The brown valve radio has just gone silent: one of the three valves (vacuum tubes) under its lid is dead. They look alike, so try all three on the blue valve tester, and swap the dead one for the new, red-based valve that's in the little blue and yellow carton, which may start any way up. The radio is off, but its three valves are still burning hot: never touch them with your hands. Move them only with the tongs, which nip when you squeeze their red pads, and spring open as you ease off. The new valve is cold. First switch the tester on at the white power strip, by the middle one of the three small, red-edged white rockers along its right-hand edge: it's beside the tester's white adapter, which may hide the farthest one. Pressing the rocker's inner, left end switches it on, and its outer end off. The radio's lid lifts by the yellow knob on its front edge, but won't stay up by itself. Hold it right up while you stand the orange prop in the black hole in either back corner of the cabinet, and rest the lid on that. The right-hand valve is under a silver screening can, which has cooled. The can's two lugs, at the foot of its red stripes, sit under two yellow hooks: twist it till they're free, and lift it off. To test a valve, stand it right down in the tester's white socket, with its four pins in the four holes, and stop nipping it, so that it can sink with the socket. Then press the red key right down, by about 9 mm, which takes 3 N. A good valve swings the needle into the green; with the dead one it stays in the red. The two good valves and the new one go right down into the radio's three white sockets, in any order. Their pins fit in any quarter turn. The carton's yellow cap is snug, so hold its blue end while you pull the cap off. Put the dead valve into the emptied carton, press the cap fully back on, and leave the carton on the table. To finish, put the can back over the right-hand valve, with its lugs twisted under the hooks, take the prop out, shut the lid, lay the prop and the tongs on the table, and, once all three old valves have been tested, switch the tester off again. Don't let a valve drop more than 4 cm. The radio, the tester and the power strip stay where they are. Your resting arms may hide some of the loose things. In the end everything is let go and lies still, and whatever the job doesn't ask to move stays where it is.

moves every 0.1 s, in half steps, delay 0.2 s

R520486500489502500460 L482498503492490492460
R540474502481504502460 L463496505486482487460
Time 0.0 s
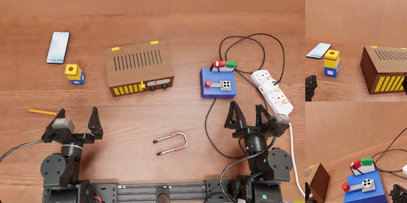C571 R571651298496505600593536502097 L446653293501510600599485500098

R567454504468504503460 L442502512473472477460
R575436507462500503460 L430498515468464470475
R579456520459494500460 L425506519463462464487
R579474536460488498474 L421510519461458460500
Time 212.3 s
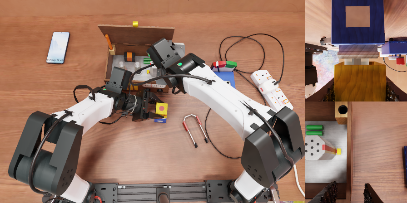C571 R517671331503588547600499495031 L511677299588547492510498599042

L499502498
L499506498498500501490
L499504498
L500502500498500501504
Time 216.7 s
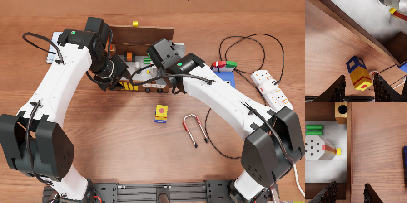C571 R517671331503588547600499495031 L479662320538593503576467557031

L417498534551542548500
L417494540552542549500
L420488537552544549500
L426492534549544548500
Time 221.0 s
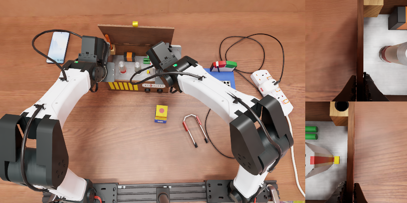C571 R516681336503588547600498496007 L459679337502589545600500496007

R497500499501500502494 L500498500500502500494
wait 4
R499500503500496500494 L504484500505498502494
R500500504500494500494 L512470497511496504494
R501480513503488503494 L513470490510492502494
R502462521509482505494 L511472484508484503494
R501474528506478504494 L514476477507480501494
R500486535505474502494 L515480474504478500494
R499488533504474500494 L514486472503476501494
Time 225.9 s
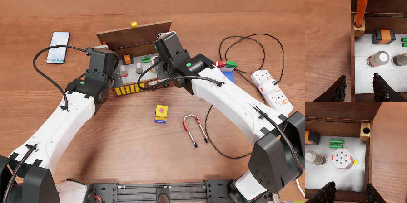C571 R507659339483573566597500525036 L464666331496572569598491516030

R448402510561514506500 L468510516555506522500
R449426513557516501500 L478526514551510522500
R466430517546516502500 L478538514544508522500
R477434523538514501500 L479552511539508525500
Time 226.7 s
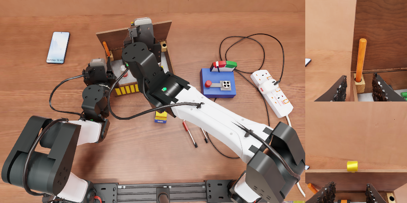C571 R488631345480526594598502520036 L461660340498505600600495502026

L497526499494502507500
L495524498495500504500
L495524498494500502500
L495524498494500502500
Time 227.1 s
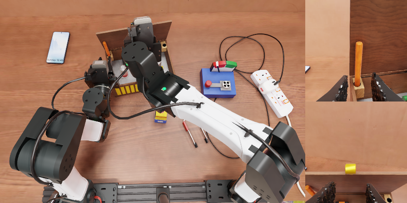C571 R488630345481526595598501519036 L461660340500502600600498500026

L495520498
L497510499
hold
hold
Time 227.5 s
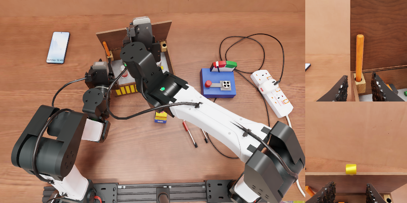C571 R488630346482525595598500519036 L461663340500505600600499500026

hold
R500506526
R500514555498496501500
R494518561499496498500
R496520561
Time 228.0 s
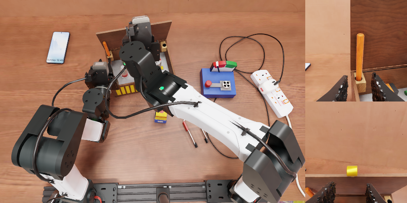C571 R486630348482525595598500519036 L461663340500505600600499500026

R496510537
R500502520
R507496510
R509496511
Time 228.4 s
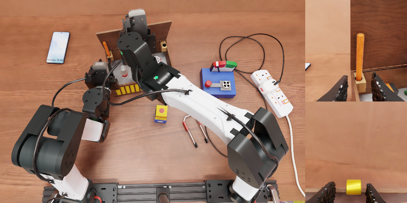C571 R484634354481526595598499520036 L461663340500505600600499500026

R509498511
R508498509
R504498505
hold
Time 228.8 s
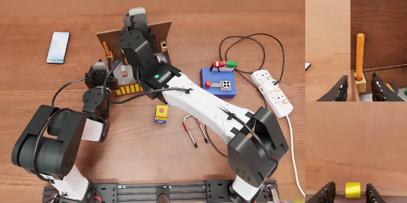C571 R486633355481525595598499520036 L461663340500505600600499500026

hold
R502500499500502500475
R502500499500502500475
R502500499500502500488
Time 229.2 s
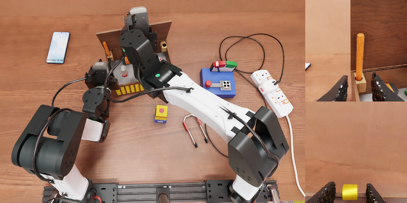C571 R486633355481526595598499520023 L461663340500505600600499500026

R500500500500500500494
R500500500500500500494
R500500500500500500494
R500500500500500500504
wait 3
R498498510503500501500
R497496519
R495496524505500502500
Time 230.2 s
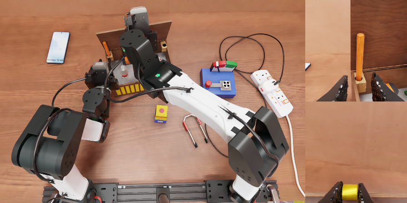C571 R486633356481525595598499520017 L461663340500505600600499500026

R496496521
R497498519
R496498517503500501500
R497498519
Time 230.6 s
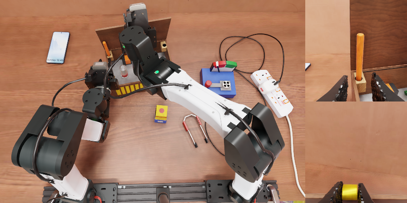C571 R485632359481523595598499520017 L461663340500505600600499500026

R497498519504500500500
R497498514
R499500507
R500500504
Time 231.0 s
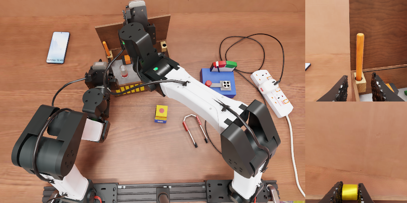C571 R484632362481521596598499520017 L461663340500505600600499500026

hold
hold
hold
hold
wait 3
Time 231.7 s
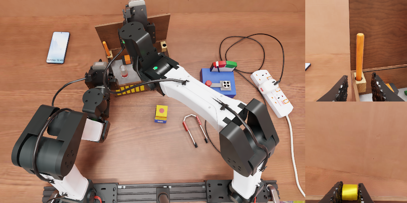C571 R484632362481521596598499520017 L461663340500505600600499500026

L499486538504494498500
L498472575507490497500
L499484583506494498500
L497502564502498499500
L496514537
L500506520
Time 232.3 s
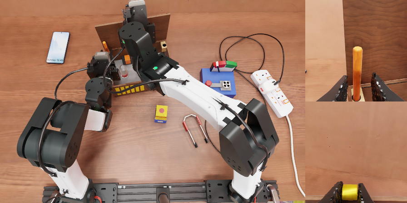C571 R484632362481521596598499520017 L461663350498504600600499502026

L504490514
L506486513
L505486511
L505488511
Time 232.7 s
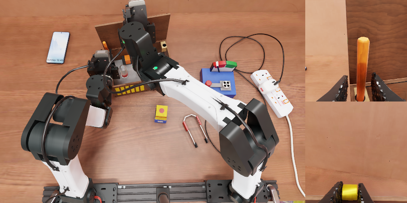C571 R484632362481521596598499520017 L460665351497506600600500503026

L504492509
L502496506
hold
hold
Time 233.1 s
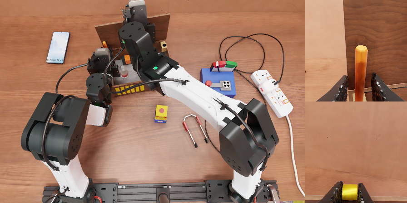C571 R484632362481521596598499520017 L461663353498504600600499502026

hold
L500500500500500500482
L500498500500500500482
L500498500500500500493
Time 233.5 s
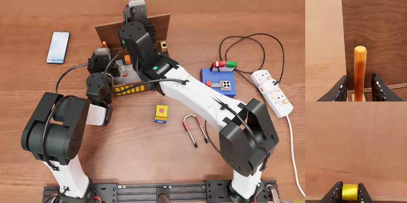C571 R484632362481521596598499520017 L461664353498504600600499502015

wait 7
L502484499504500498500
L501470497506500499500
L500450496512500497500
L500428496518500497500
L499412494524500496500
